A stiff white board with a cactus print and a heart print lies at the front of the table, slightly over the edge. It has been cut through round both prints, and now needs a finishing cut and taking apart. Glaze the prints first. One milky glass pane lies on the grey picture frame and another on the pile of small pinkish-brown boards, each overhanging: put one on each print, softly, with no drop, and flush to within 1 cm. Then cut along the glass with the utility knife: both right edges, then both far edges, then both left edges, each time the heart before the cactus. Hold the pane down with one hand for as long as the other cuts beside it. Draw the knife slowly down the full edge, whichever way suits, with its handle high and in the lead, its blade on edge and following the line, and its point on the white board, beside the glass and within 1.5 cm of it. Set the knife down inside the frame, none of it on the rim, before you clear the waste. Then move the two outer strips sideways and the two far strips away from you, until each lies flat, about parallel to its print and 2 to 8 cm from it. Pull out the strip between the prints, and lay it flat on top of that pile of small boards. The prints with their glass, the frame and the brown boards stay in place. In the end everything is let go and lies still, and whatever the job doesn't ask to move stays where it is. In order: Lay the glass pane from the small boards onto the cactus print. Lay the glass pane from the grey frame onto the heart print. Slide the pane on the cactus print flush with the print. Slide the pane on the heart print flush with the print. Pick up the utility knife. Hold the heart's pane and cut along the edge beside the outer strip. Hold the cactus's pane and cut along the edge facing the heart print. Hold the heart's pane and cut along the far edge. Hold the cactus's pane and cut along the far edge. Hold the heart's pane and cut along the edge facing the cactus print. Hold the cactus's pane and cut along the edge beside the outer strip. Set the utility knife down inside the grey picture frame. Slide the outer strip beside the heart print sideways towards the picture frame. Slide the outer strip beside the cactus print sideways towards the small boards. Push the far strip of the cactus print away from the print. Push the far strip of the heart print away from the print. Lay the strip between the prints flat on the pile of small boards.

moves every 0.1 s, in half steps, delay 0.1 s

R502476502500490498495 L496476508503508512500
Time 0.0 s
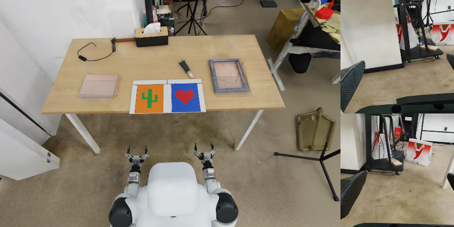C556 R552791388492505600600494508100e567784223 L443789382497502600600507502099e441783216

R502452504500478496495 L493452516505516526500
R510410509504466492488e644486532 L484412527511524545486e358496534
R511386513504456492490e667480552 L482386533517530557486e331488551
R509374513507454486484 L480374533521532559480
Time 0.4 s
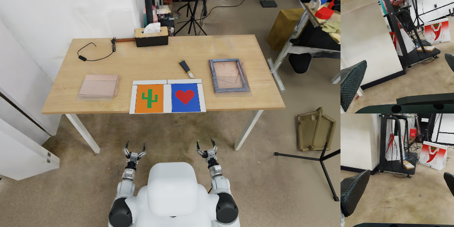C556 R552777389468506595594493532089e585782228 L441774386515498599592536487088e423782222

R515372513509458482489 L480372529519530555487
R515376511509466474484 L477372517513526549483
R517380511510474469489 L478370505509522545488
R514380507512484461485 L478370491500520540483
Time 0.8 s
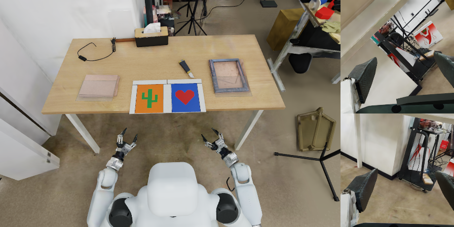C556 R553756390447508584582480554073e608777242 L438753390534498594572564475070e399776233

R514378507515490453490 L479370481494516536488
R504376502517494445485 L487368483492512536482
R506376502517498439490 L493370490486508537488
R500378506518496437485e593358589 L507376520490502541484
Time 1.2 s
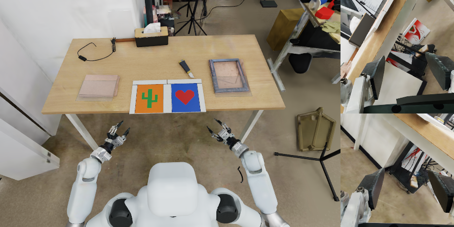C556 R556732392447521582565449556056e627763260 L435728387544516589550577461050e380760246

R497378514518498437489e581332589 L517382547496498544490
R490402543511502439485 L534410570496494544489
R478414567511504441489 L541426588498490542493
R473440589509508446487 L539444594496486542491
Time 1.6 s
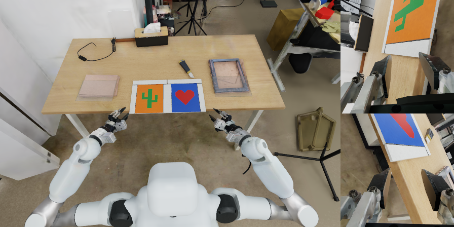C556 R554711397459535584535421550039e641728278 L441707398534533588525587458035e364722269

R472458599507514454491 L529448598496482542494
R498486578504524462491 L490470574496472534494
R527498556506532464495 L455490548501464526500
R545516527506538472500e365292448 L401510512507452522500e639306416
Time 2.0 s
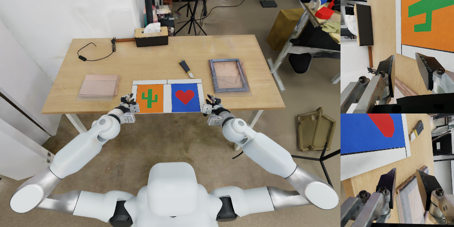C556 R549703414481540590514411542027e632680287 L445700414511542590508590457026e375676281

R558522505507542476500e347322447 L381526487509450517500e641352422
R561526491505540478500 L384540469507454512500
R553528491503536480500 L392542468505458510500
R536518494503526486500e382432495 L425534476504472508500e576452496
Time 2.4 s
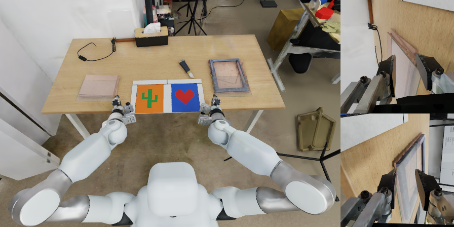C556 R560706416513536592511407534025e605648280 L423705412476536590513593467025e399648269

R522516495501516490500e412456497 L453522485502482506500e556468503
R512506497500508494500 L478510493500492504500
R504502498 L494504498
hold
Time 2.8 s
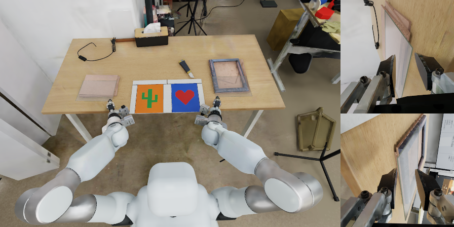C556 R564708415525534591509406532025e589639280 L414708410464533587513594469025e409642270

hold
hold
R507510510502504498500 L494508508504494502500
R511516521506510496500 L485514515508490502500
R516526533508514496500e424476560 L481526525508488504500e546478565
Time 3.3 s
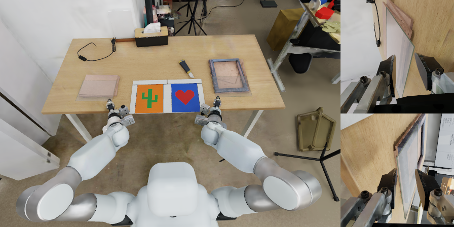C556 R566709417529531591509405530025e585638284 L412709411461530587513595473025e412641274

R517526545510516497500e402476571 L474528535510484507500e567474582
R524520543506516496500 L472522536506484506500
R518516539502512498500 L476520535500488502500
R512504529502508500500e456498530 L484504527500492500500e554486535
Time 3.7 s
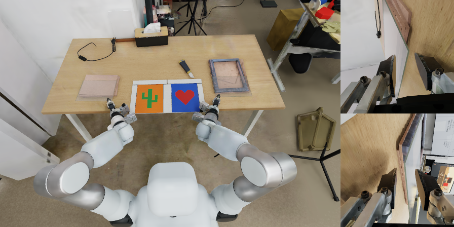C556 R569714425538526589511404524025e573635295 L407714418451525583513597478025e421638286

R507504518e459496514 L491500518e567482520
R505498510500502498475 L494496508502498502475
R504502504500502500475 L494502502500498500475
R500500502500500500486 L498502500500498500486
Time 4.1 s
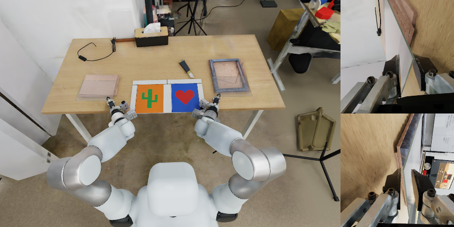C556 R570714427540526588510403523012e568635298 L406713420450524583513597479012e427636290

R500506500498500502493 L500510498498498498492
R500506500498500502493 L500510498498500498492
R500506498498500502493 L498510498498500498492
R500496496504500498493 L500500494504500502492
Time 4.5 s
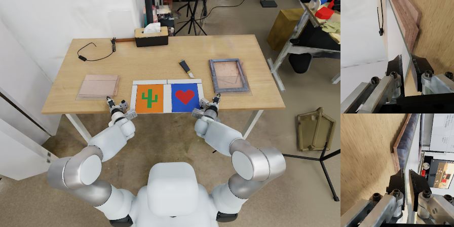C556 R570713427540525588510403523009e567635298 L406712420449524583512597480009e428636290

R500486494510500495493 L500490492510500505492
R501472490521500489493 L501474490517500511493e528494508
R499462488527500487495 L501462490523500515494e529496514
R489470479523488489500 L513466483523512515500
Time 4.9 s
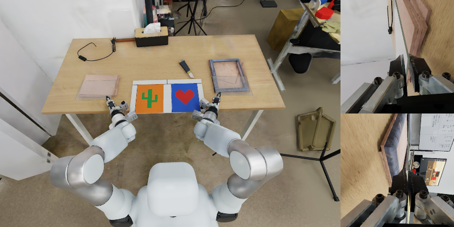C556 R570707426541511590505401510002e568635298 L406707419448510585506600492002e429636290

R479470477521474489500e555506489 L525470479521522513500
R474476468514462495500e596510461 L538474474514536507500
R466496466506452500500 L550486473506548502500e428512420
R466500462502450500499 L546492469504548500499e425518416
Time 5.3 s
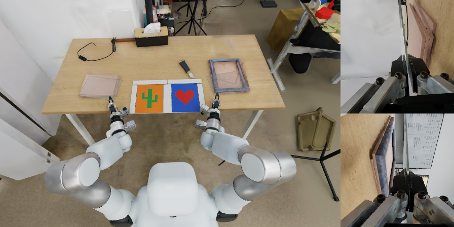C556 R564705422519501598500400501002e577636294 L414705415468501595500600499002e425636286

R472500462500452500499 L548494469504548498499
R472494464502452502499e574526432 L548490471504548498499
R474494466504452502499e571532446 L544488470504548500499
R476494469504452502499 L542488472504548500499
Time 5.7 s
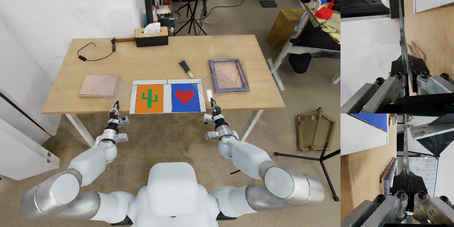C556 R554706414479502598500400502002e592640281 L426707409506501600500600499002e413640272

R478492471504452500499 L539486476504546498499e448530467
R478490473504452500499 L539484478504546498499e441534479
R477490475504452500499 L541482476506548498499
R477488477504452502499e570548508 L539484478506548500499
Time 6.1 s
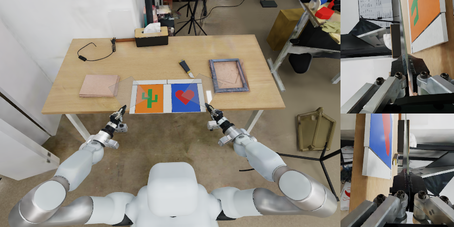C556 R545708406444502583500400502002e603647278 L438708403542502591501600498002e403645267

R475490477504452502499e577558518 L539486478506548500499
R473490474504452502499 L541486478506548498499
R469490474504452500499 L543486480504548498499e427564524
R477504485504462500499 L533502488504536498499e431566524
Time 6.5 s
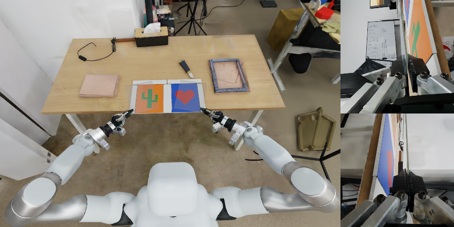C556 R537709398417502556499400502002e616657283 L449709396572501569500600498002e392654271

R486518493504472502499e554566541 L518514493506526498499
R494520498502486502499e541552524 L510518497504514498499
R502512504 L498510506
L498498504
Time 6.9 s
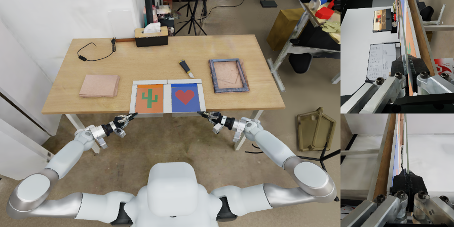C556 R534714396409502541499400502002e625667290 L454714394583501556500600499002e382664276

R502494502 L498492502
R502490502 L500488502
R502490502 L500488502
R502490502 L500486502
R502490504 L500486502
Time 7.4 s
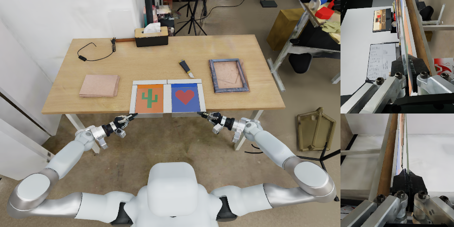C556 R534714396409502541499400502002e625668290 L454714395583500556501600499002e381665276

R500492502 L498490502
R500496502 L498494502
L500496500
hold
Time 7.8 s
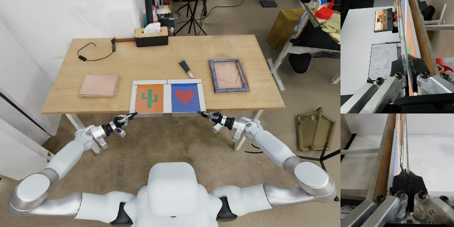C556 R534713396409501541499400501002e625668290 L453714395583499556501600500002e381665276

hold
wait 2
R500504500 L500504500
R500506500 L500506500
R502512500 L502512500
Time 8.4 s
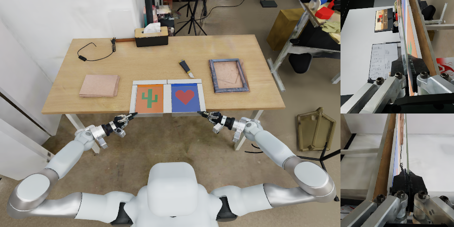C556 R534714396409501541499400501002e626669291 L453713395582499557501600501002e381665276

R502514502 L502516500
R502516502 L502518500
R502514502 L502518500
R502512502 L502514498
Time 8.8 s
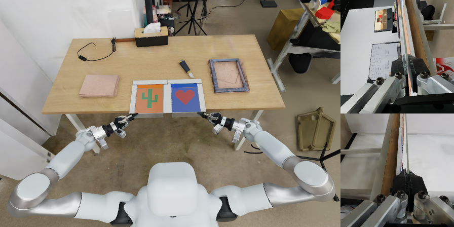C556 R535717397409501541499400501002e627670292 L454716395582499557501600501002e380666277

R502508502500502500499 L502510498
R500504500500502500514 L500506500500502500514
R498502498500500500513 L500504500500502500513
R498502498500500500510 L500502500500500500510
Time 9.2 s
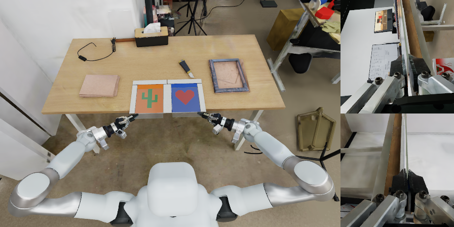C556 R535717397409500542500400500011e627671292 L454717395583498556501600501012e379667278

R498504498 L500506498
R498504496 L500506500
R500504498 L498506500
L500504500
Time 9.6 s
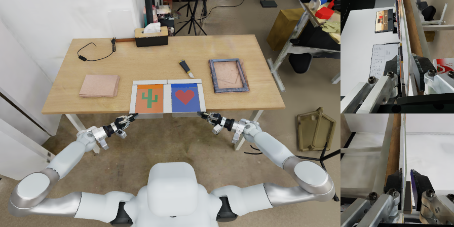C556 R535717397409500542500400500014e627671291 L454717395583498556501600501014e379667277

R501504480 L501504482
R500502462 L500502464
R493500444488502505500 L507498446490498495500
R490498435477504509500 L514498435481498489500
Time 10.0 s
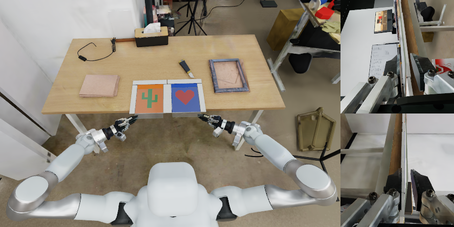C556 R535718392409500542500400502014e626669288 L454718390582499557502600499014e380666274

R477502455459510516500 L529500456461496478500e542454474
R467504482443516523500 L533502486446492469500e533466488
R461510490437516524495 L539504492442492467495
R461504488438516527495e500500468 L541500492444492465495
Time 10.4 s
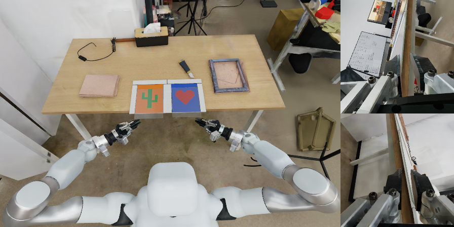C556 R530719386415505552519410539012e618658281 L458719385578504562524590464012e387659268

R459496488442516531495e483484477 L545494491446492463495e509494482
R459496488444516533500 L542498492446490463500e525476491
R462502494448516527494 L536500498452490467494
R464506500454514525500e511510491 L534504504456492471500
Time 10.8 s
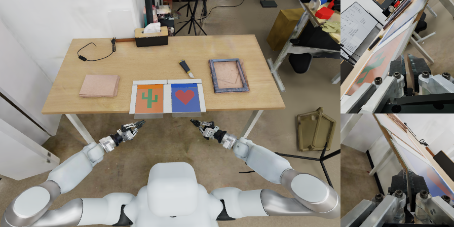C556 R524717386420508560542436565003e615655278 L465718384575507566548564439002e387658265

R478506507475506513500e550546495 L520506509477496487500e468534492
R488492507496498506500 L509504511e445560489
R499494510 L502492508
R502498506e514516501 L502492502
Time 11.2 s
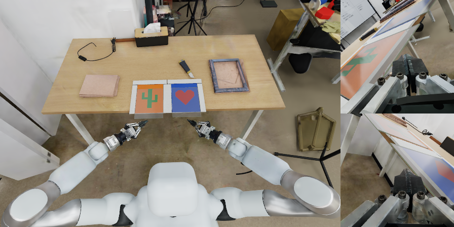C556 R521719387422511561549451572000e618658277 L468719386574510567555549433000e384662265

Re514514497
R500496502
hold
hold
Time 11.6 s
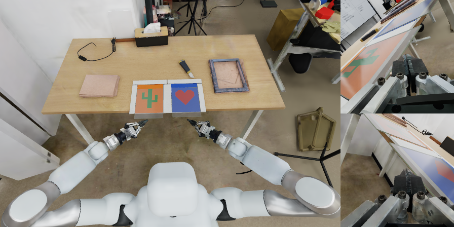C556 R521718387422511561549451572000e620661278 L468718386574510567555550433000e383663265

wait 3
R500500508 L500500508
R499500514 L499502514
R501500524e541548516 L499502526e459550514
R500500532e551560521 L498502534e451562517
R500494534 L498496536
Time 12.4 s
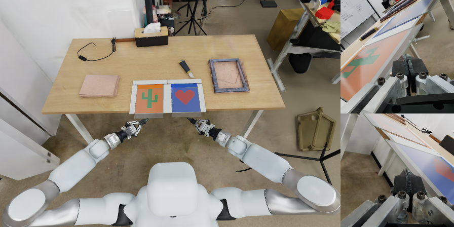C556 R521719392422511562550451572000e624665281 L468719390574510567555549432000e380667268

R500498534 L498498536
R500500528e517526523 L496502530
R501500520e519530515 L495500526e483524517
R499496512 L495500518e483526509
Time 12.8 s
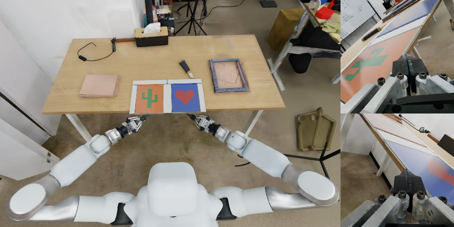C556 R521719397422511562550451572000e627670286 L469719396574510567554550432000e376671272

R500498508 L497498510
R500500504 L498502506
L498502504
L498502502
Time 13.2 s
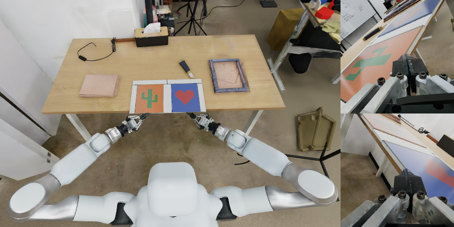C556 R520719398422511562549451572000e628671287 L468718397574510567554550432000e375674273

hold
L498502502
L498502502
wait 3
R500492494 L498482494
R501486490 L499466486
R499476480 L511438483498500500514
R498474472 L521422483498498500507
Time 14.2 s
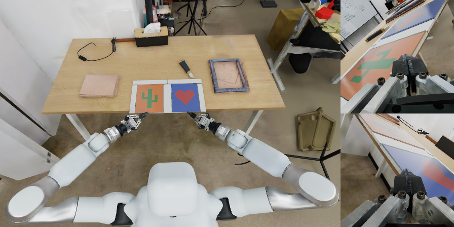C556 R521716398422511562550451571000e628671284 L468714396573510567556549433001e376673271

R504470472510496493514 L544444531498494500516
R509472474519494487507e506510460 L564482574494490500511e519470591
R515482487525492485509e513522477 L569510594490490497522e531462622
R518488497529490484505 L571508594490490495516
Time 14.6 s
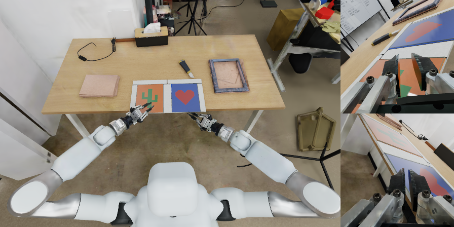C556 R522710392420509559542439567008e629673277 L478705408568511572561545435022e383665281

R524492505531492484511 L571508598490488497524
R524490507531492484508e524542497 L571506598492488498517
R522492505531492486512e530556498 L569506598492488496524e564484608
R522488505531492486508 L568508600492488496517e564498604
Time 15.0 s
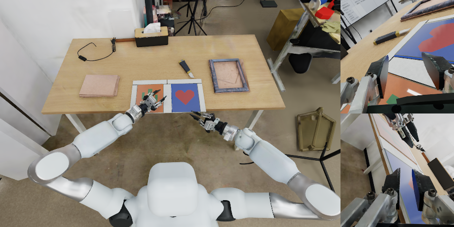C556 R526709393417507555529420553020e633679276 L492706429561514578569539439050e396657304

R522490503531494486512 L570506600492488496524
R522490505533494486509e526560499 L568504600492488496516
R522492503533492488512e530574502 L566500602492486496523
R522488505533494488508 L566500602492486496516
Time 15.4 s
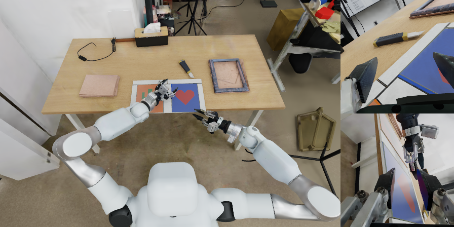C556 R530708393414503551517407534033e637689276 L505708449553518583576532444077e411658323

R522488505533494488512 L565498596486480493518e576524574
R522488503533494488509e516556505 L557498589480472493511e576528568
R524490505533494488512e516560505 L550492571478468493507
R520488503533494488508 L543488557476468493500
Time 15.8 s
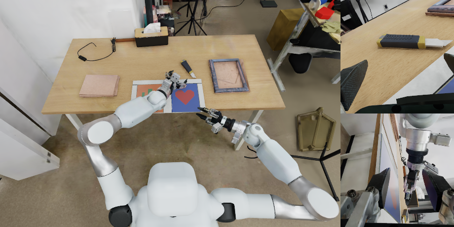C556 R534706393412500547505401511047e640699277 L516710467537528588587522456095e428662337

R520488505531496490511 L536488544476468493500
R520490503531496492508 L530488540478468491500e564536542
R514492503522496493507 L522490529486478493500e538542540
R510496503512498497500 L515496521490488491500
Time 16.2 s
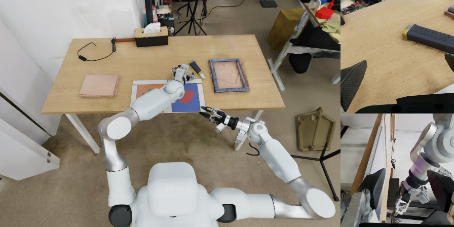C556 R538704394410497544498400490058e642705278 L522709474520540589596512473096e441665343

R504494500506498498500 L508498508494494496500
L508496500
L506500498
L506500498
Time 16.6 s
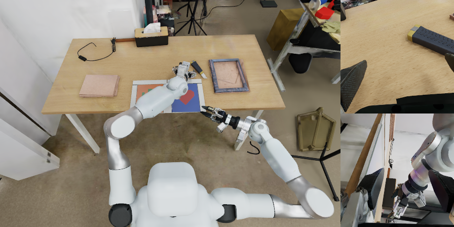C556 R538704394410497543498401488059e642707279 L522708476518542589597510476096e443668346

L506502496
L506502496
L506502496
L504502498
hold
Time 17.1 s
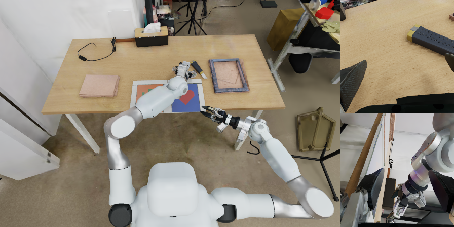C556 R538704394410497543498401488059e642707279 L522708476518542589597510476096e443668346

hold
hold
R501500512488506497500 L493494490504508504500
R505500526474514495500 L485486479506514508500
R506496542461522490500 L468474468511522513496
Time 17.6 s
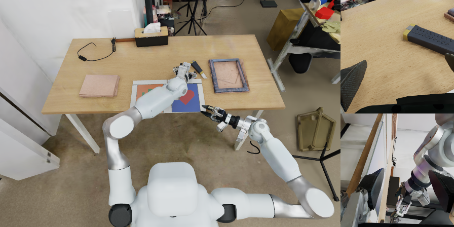C556 R539704396411501546497400495059e642705279 L523708474521542588595512472096e440667344

R505496554449530487500 L462468458515532517500e406488469
R506488566444534497500e474398527 L457472451515534519493e398494464
R506492576440538501500e450356533 L463474450515532517495
R510504599437544514500 L467472448517532517494
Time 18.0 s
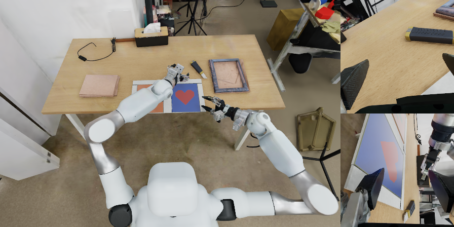C556 R541703409424525560497406535059e638692283 L515701466536535586584527454090e423665338

R514506615441548525500 L461472452517532515500
R519518627444548537500 L457470453519532515494
R517512631451548543500 L459470454519530515495
R519516631455548546500 L461470452519530513494
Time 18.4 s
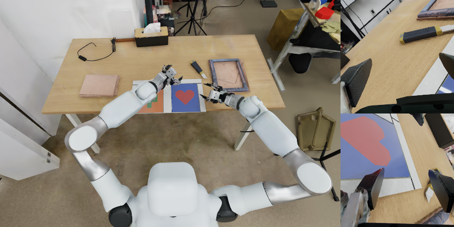C556 R543705432439538569534434567059e626670297 L508695456553529580567543440084e409663328

R515512629459546546500 L461468454521530511500
R515510621460546540500e455496592 L456468455523528511494
R516510611460546534500e449498587 L458468456523528511495
R510500599464542530500 L460468458522528507494
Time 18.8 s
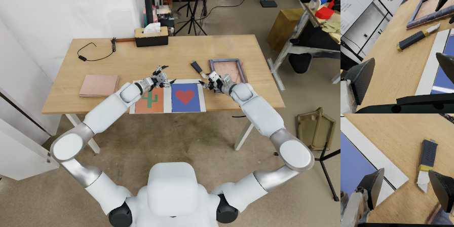C556 R546708459453545576576478561059e614667317 L500688445570522568545561435076e397665319

R511502591466538526500 L460468462520526507500
R510498567477528517500 L467478476516516505500
R509498545487520511500 L479480487512510503500
R507498522496510506500 L490494493504504502500
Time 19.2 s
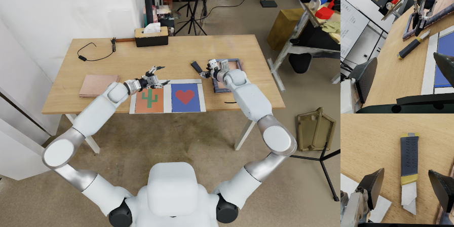C556 R547708471461553575588499547059e605665328 L495683439578518560534569436072e391668315

R504502508e488492503 L492496502
R502502502e490490499 L494496502e494508502
L496498502e494508502
hold
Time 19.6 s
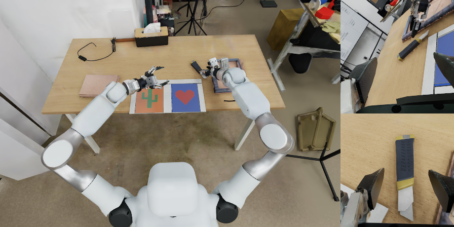C556 R548708473462553576590500544059e603665329 L495683438578518560533570437072e391668314

hold
hold
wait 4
R498512506
R493520514
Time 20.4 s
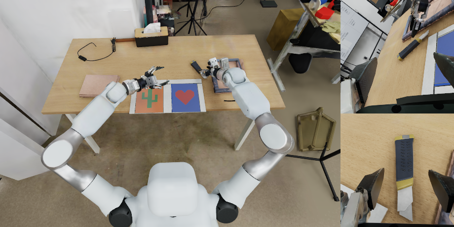C556 R548708474462553576590500544060e602665330 L494683438578518560533570437072e390669315

R489538523498498500500
R486546529
R488542527e474508529
R489532521e477504523
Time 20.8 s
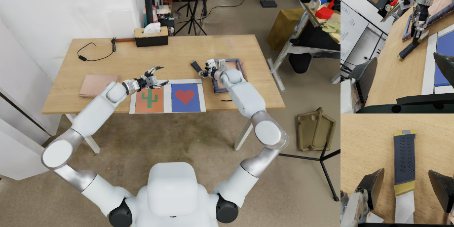C556 R545716478461553575589501545060e600667334 L494683438578518560533570437072e390669315

R495518514
R497514510
R498506504500498500460
R498504502500498500460
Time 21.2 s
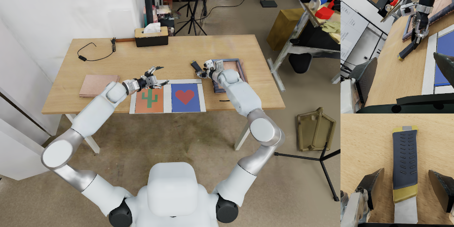C556 R544719481461553575589501546049e597668337 L494683438578518560533570437072e390669315

R502500502500500500460
R502502500500500500469
R500502500500500500469
R500502500500500500469
